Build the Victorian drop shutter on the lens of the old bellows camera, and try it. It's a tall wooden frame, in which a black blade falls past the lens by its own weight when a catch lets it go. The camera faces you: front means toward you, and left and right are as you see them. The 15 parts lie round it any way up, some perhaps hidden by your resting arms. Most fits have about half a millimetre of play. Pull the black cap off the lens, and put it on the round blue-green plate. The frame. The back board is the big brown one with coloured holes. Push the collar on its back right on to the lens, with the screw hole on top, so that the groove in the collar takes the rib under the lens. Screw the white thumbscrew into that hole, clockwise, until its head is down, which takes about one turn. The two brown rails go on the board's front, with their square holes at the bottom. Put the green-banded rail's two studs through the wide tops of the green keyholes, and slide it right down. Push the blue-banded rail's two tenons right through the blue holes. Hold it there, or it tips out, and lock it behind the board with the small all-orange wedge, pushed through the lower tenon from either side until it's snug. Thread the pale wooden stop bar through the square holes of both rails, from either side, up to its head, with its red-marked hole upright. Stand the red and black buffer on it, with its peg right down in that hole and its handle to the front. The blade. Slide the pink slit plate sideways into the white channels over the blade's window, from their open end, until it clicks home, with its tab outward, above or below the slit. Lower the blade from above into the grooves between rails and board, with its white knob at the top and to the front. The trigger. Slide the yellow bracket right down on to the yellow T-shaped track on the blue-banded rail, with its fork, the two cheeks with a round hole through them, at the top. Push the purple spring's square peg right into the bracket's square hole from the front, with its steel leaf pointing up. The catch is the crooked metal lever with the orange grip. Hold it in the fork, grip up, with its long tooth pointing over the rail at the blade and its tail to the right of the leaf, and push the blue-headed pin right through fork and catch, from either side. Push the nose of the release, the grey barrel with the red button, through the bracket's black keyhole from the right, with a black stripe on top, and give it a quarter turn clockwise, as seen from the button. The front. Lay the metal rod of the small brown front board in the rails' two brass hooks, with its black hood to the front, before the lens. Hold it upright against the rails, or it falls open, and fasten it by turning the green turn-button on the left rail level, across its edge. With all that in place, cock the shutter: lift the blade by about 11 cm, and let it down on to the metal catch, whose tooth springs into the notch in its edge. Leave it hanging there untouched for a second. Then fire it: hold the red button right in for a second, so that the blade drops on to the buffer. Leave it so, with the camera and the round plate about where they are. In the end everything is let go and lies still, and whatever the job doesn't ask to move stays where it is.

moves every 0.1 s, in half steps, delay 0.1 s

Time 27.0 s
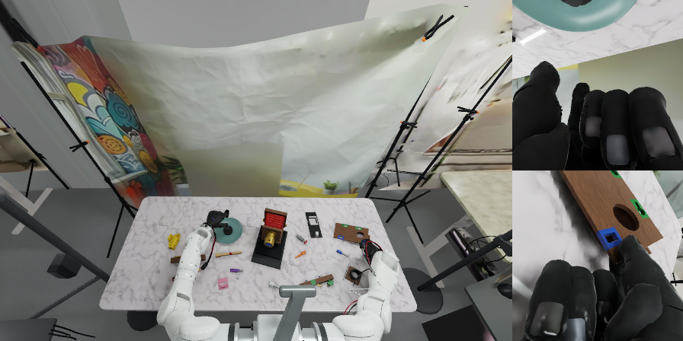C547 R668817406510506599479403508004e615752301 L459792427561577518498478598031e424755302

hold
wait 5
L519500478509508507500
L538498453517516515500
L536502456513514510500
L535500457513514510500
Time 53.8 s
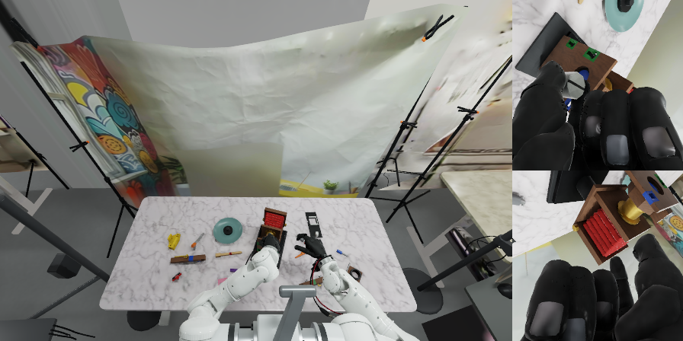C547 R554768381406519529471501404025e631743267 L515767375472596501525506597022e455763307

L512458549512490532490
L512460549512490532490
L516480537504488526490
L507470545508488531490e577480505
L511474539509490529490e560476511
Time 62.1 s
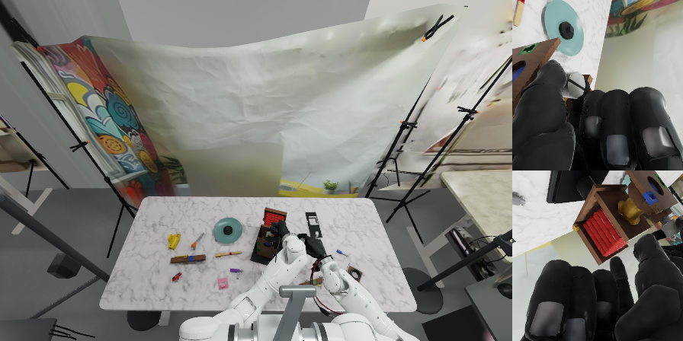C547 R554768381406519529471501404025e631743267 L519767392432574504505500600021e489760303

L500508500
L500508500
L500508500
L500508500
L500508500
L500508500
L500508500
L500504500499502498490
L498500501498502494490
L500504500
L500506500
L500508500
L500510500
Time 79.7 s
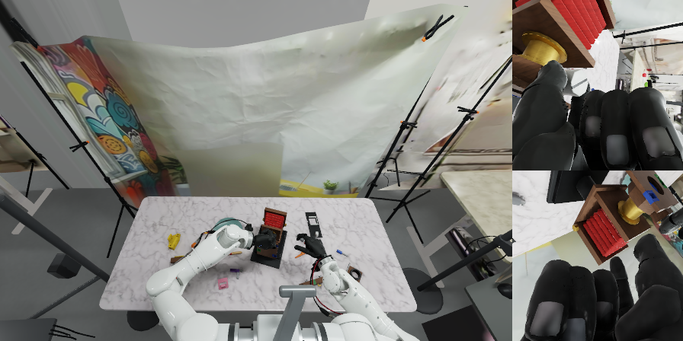C547 R554768381406519529471501404026e631743267 L519769390520575564597496475021e417732319

L500500504500536500490
L501500504502538499490
L501500504502538499490
L500500506500536500490
L500500506500536500490
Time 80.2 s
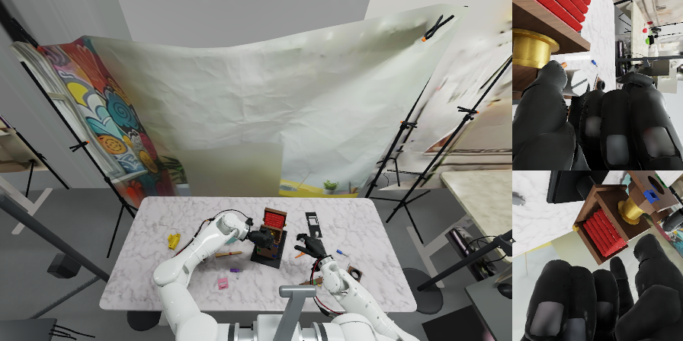C547 R554768381406519529471501404026e631743267 L519769390541574553582496443021e424728327

L501500504500536500490
L501500504500536500490
L501500504500520500490
L502500506e511484511
Le500486504
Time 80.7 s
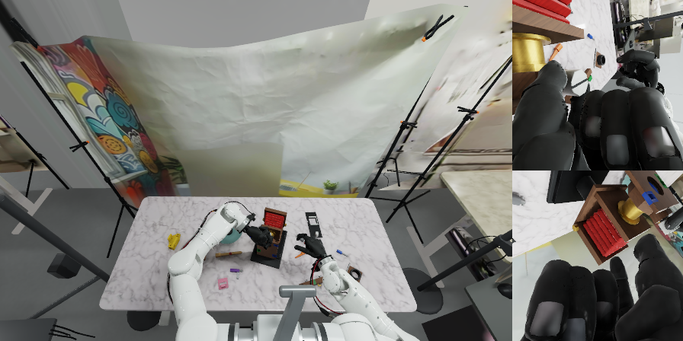C547 R554768381406519529471501404026e631743267 L519769390552574543567495426021e434725334

hold
hold
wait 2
L501500502500500500521
L501500502500500500521
L500500500500500500512
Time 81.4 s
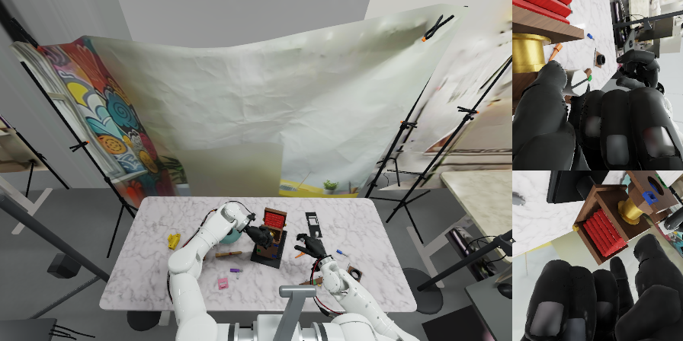C547 R554768381406519529471501404026e631743267 L519769391552574543567496426033e433723334

hold
hold
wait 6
L503500501500484500500
L503498501500468500500
L503496497499464498500
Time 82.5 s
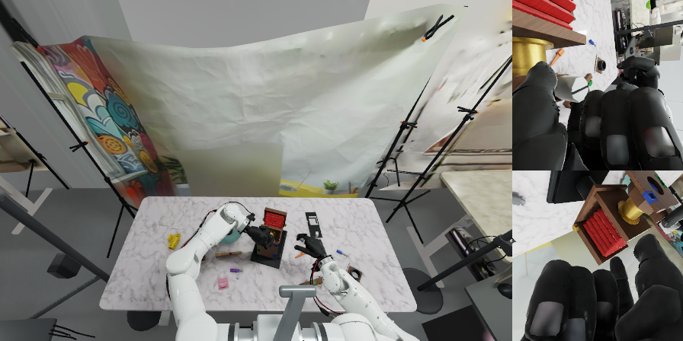C547 R554768381406519529471501404026e631743267 L519769392546574549576496435034e429724332

L505494496499466498500
L504496494500466500500e459502471
L502496495500466500500
L502500493500466500500
L504500494499464498500
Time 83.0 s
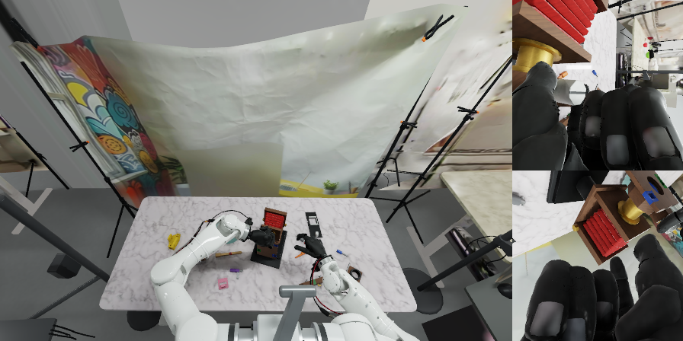C547 R554768381406519529471501404026e631743267 L519769392527574561593496464035e419726324

L504498494499464498500
L503498492500466500500
L502498495500466500500
L502498495499464498500
L502498495497464499500
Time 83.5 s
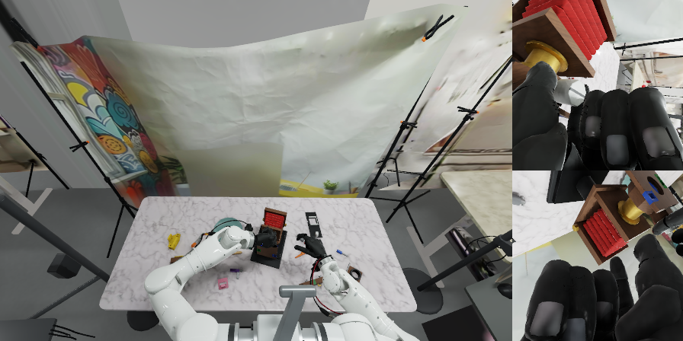C547 R554768381406519529471501404026e631743267 L518769393504574567600496498035e416731318

L504498494498464501500
L505496496500464500500
L506498493499466498500
L505500496499466498500
L505498496499464498500
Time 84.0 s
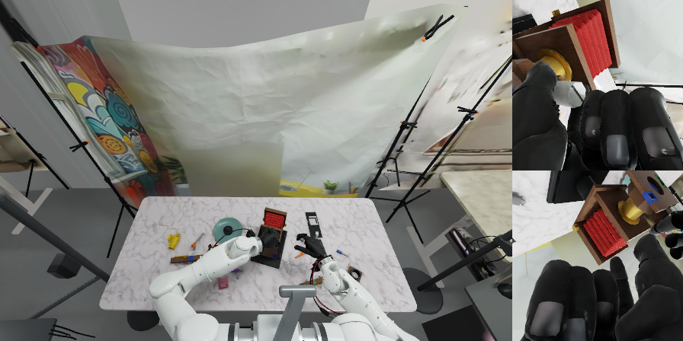C547 R554768381406519529471501404026e631743267 L518769393481575564595497532035e420739316

L505498496500464500500
L505498496500464500500
L505500496499464498500e556550495
L505500496499464498500e560548494
L503502497497464499500
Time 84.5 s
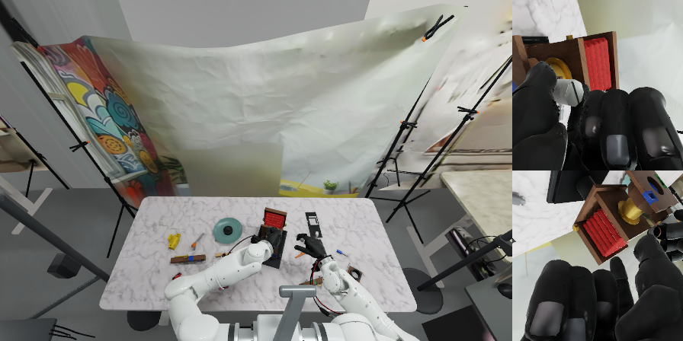C547 R554768381406519529471501404026e631743267 L518768392460574554579497562035e432750316

L502502499497464499500
L502502499499462498500
L502502499499462498500
L502502499497464499500
L500502500498464501500
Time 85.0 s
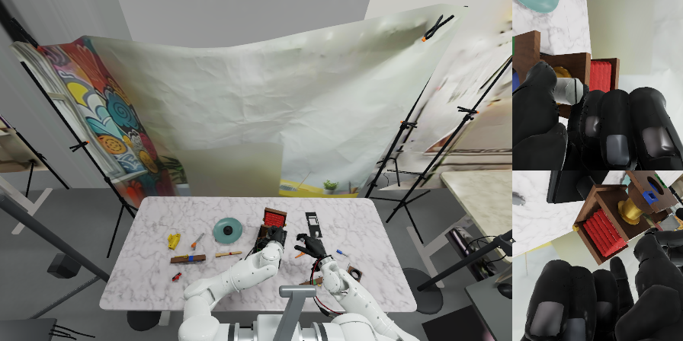C547 R554768381406519529471501404026e631743267 L518768392445575537553497585035e449756316

L500502500500462500500
L502504499500462500500
L504504499498462501500
L504504499497462499500e582508485
L503502501499462498500e583506481
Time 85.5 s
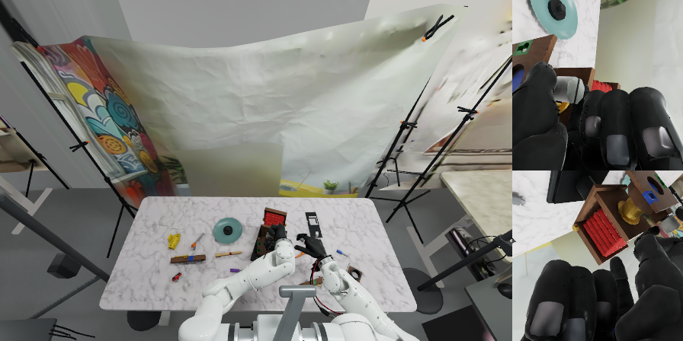C547 R554768381406519529471501404026e631743267 L518768392435574517521496598035e466758317

L501512497496462500500
L499510498496478501464
L501502502500494500464
L498498501500498500483
L498498501500500500483
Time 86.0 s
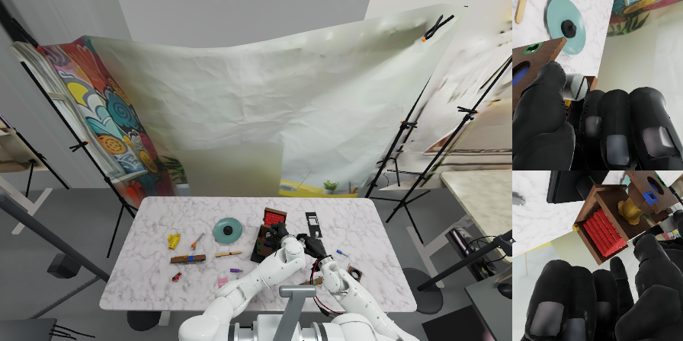C547 R554768381406519529471501404026e631743267 L518769391434575505505498600022e475758315

L498498501500500500483
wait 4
L501500502500514500490
L501500502500530500490
L500500500502534499490
L499500498502534499490e455526472
L500500500502536499490e455522472
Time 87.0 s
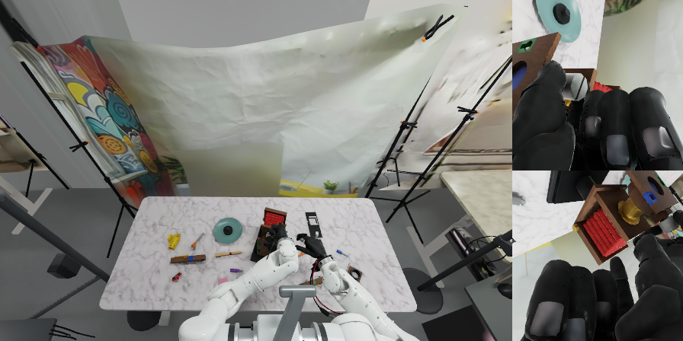C547 R554768381406519529471501404026e631743267 L518769392436574520529498596022e466760313

L499500498501534497490
L499498498499534498490
L500500500500536500490
L500498500502536499490
L500498500502534499490
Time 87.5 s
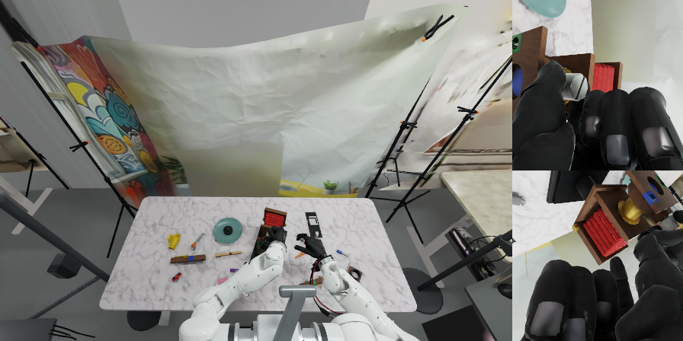C547 R554768381406519529471501404026e631743267 L518770392447575540558498581022e452761310

L500498500500534500490
L500498500500536500490
L498498501502520499490
hold
hold
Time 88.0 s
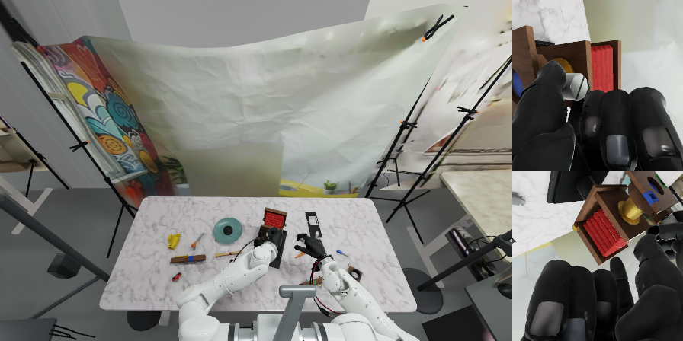C547 R554768381406519529471501404026e631743267 L519770391457575550574497567022e440758311

hold
hold
L500500500500500500522
L500500500500500500522
L500500500500500500513
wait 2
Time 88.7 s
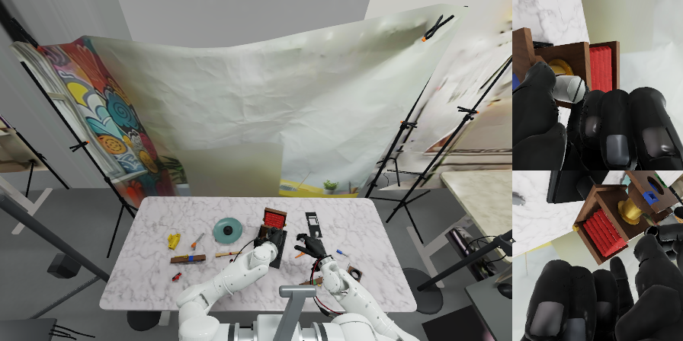C547 R554768381406519529471501404026e631742266 L518769392457575551574497567036e441758311

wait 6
R499500470 L513490484499496498500
R500500440 L527480470499490496500
R498500445 L528480472499492496500
R497498448 L520488479497486497500
R499496447 L511492485496480495500
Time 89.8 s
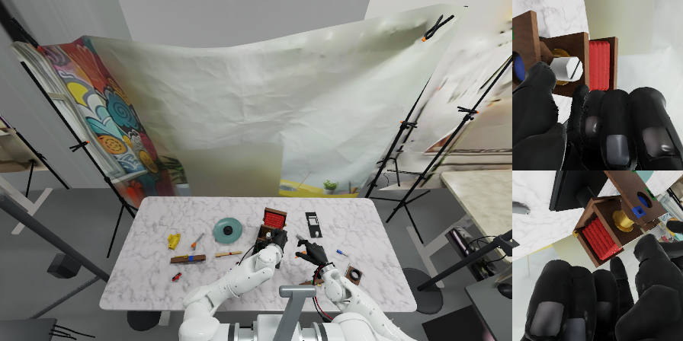C547 R554768370406519529471501404026e634737261 L522766387454576546568497573036e447761310

R497498448 L514494486495480493500e541508501
R498498468 L506496493499486496500e523502504
R499498487 L509492495499480496500
L509490495495468493500
L513492499494466490500
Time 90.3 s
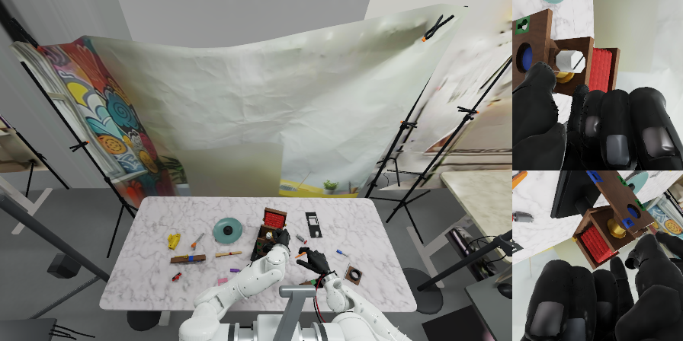C547 R554768363406519529471501404026e636731256 L525764384450580534551496586036e459762310

L507494508495464491500
L504494516495466493500
L505492518495472493500e567496491
L499494515496478495500e557498486
L500502511495480493500
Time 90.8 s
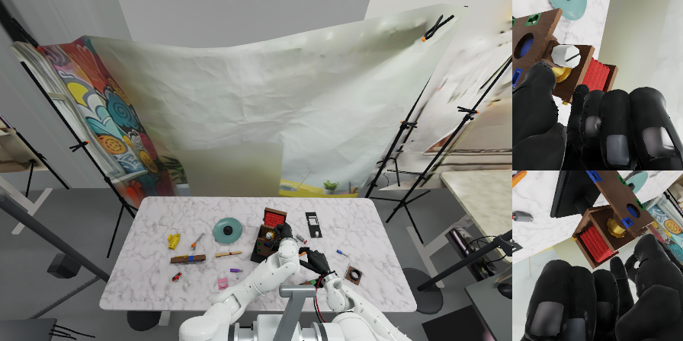C547 R554768363406519529471501404026e636731256 L527762387449585517527497596036e475761310

L499500513496478495500
L499494515496478495500
L501494513499484496500
L498498507499492498500e519496495
Le512502491
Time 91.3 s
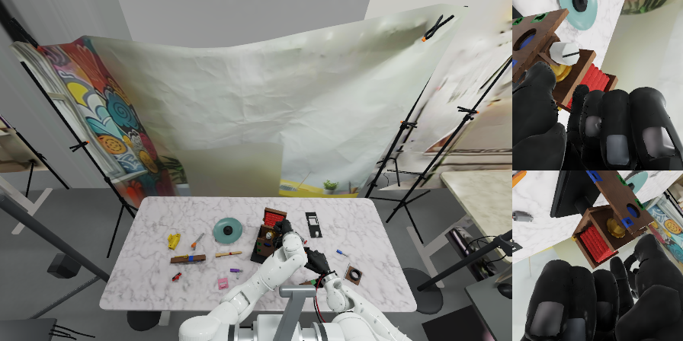C547 R554768363406519529471501404026e636731256 L527761390451587508512498599036e483759310

hold
hold
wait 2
L486510501501502502500
L475520501499504503500
L472522500
